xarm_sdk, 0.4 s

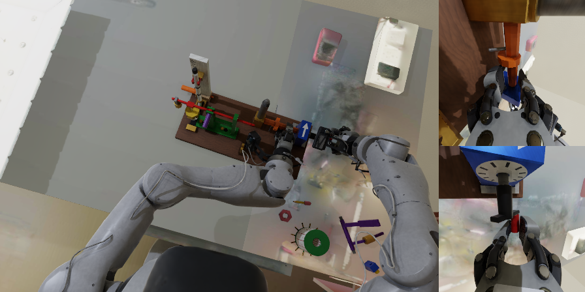R 574 -290 56, 32 42 -85, 94 -7 32, 16. L 558 -147 76, 87 -6 -48, 48 -4 88, 24. Camera 242 4 1031, 21 6 -98, 26 -97 0
right.set_servo_cartesian([574.0, -290.2, 56.3, 159.1, -25.1, 94.8])
right.set_gripper_position(115)
left.set_servo_cartesian([558.2, -147.5, 75.8, 118.9, -0.1, 85.9])
left.set_gripper_position(171)

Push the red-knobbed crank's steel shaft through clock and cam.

right.set_servo_cartesian([575.0, -287.0, 57.3, 159.0, -25.2, 94.9])
right.set_gripper_position(0)
left.set_servo_cartesian([558.3, -148.0, 76.8, 118.8, -0.2, 85.7])
left.set_gripper_position(173)
